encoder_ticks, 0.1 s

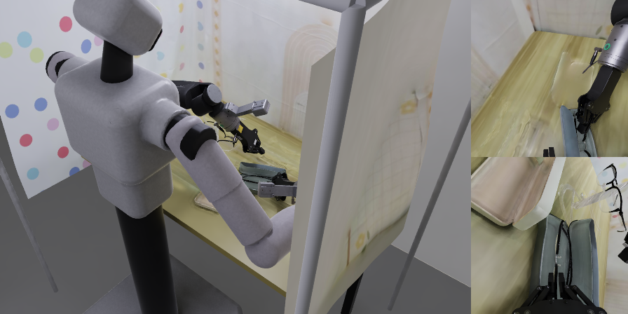R joints 2 45 -14 -77 -24 -63 44, 369 -191 39, 18 84 -52, 55 35 76, 6. L joints -45 20 72 -103 -45 59 10, 407 -122 121, 41 -52 -75, -89 -40 -20, 0. Camera -521 -787 1060, 59 49 -65, 64 -77 0
2075,2557,1888,1169,1771,1332,2546,6,1538,2274,2865,871,1532,2719,2161,0

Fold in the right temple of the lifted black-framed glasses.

2076,2559,1887,1170,1768,1332,2544,0,1538,2274,2865,871,1532,2719,2161,0
